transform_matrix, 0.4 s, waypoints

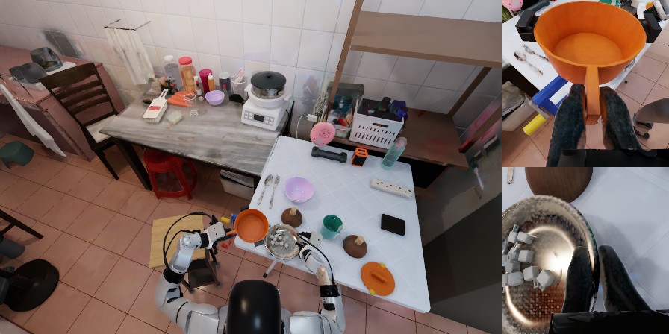R 333 -192 50, 71 11 -69, -25 -88 -40, 8. L 295 98 217, 43 -77 -48, -90 -38 -19, 10. Camera -66 -7 1034, 65 4 -76, 4 -100 -2
right matrix: 0.655 -0.248 0.714 0.333 -0.454 -0.884 0.109 -0.192 0.604 -0.396 -0.692 0.050; gripper: 0.008
left matrix: 0.037 -0.904 0.426 0.295 -0.511 -0.384 -0.769 0.098 0.859 -0.189 -0.476 0.217; gripper: 0.010

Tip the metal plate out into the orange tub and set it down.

right matrix: 0.643 -0.243 0.726 0.336 -0.464 -0.878 0.117 -0.262 0.609 -0.412 -0.678 0.100; gripper: 0.000
left matrix: -0.059 -0.965 0.255 0.198 -0.481 -0.196 -0.855 0.044 0.875 -0.173 -0.453 0.207; gripper: 0.000
